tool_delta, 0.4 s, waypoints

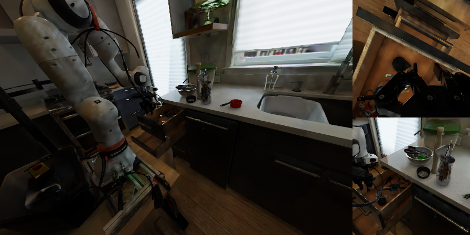R -274 398 798, -7 99 -13, -97 -4 25, 37. Camera 384, -7 50 86, 99 13 0

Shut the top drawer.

R569540503499508523472
